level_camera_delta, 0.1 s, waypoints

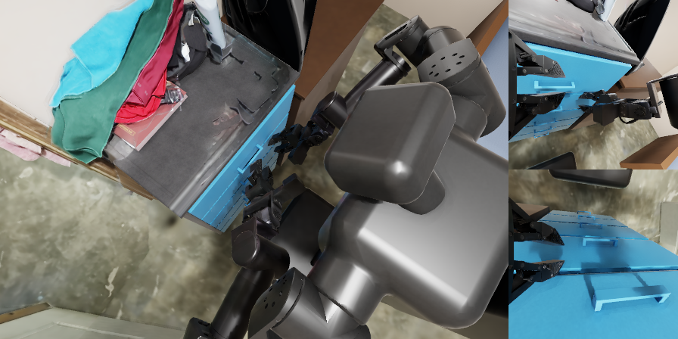R 78 1077 395, -59 80 7, -67 -53 52, 29. L 24 883 254, 2 64 77, 65 58 -50, 30. Camera 835, 0 96 27, 100 0 0

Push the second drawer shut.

R514482493499499500501 L500500500499500500501
